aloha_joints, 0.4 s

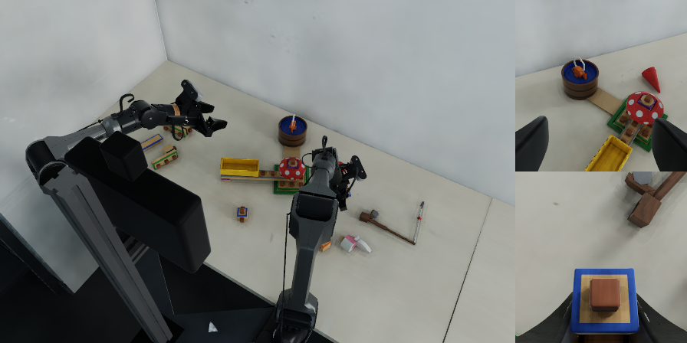R joints 19 111 -79 -20 54 77, 405 -228 96, 24 -22 -95, -74 -67 -3, 31. L joints -20 63 -52 -15 24 15, 320 154 311, 78 -39 -49, -44 -90 2, 69. Camera -346 -411 1176, 51 33 -79, 53 -85 -1
[-0.341, 1.102, -0.910, -0.258, 0.422, 0.259, 0.71, 0.326, 1.935, -1.371, -0.346, 0.941, 1.343, 0.32]

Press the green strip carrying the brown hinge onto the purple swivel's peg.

[-0.438, 1.258, -0.837, -0.200, 0.159, 0.275, 0.71, 0.355, 1.903, -1.434, -0.306, 0.919, 1.190, 0.00]
